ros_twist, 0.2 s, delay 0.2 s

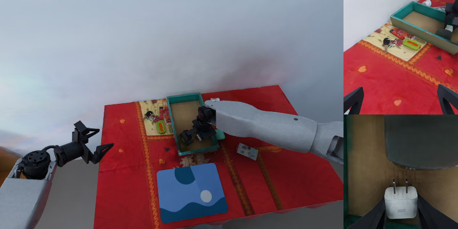R 514 -132 22, 0 1 -100, 94 33 0, 35. L 478 278 188, 55 -67 -50, -77 -63 1, 89. Base. Head -8 56. Camera 171 53 775, 54 -7 -84, -13 -99 -1

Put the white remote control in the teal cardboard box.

right_twist: {linear: {x: 0.000, y: 0.008, z: 0.000}, angular: {x: 0.00, y: 0.00, z: 0.00}}
right_gripper: {position: 0.047}
left_twist: {linear: {x: 0.000, y: 0.000, z: 0.000}, angular: {x: 0.00, y: 0.00, z: 0.00}}
left_gripper: {position: 0.089}
cmd_vel: {linear: {x: 0.000, y: 0.000}, angular: {z: 0.00}}
head: {pan: 0.00, tilt: 0.00}
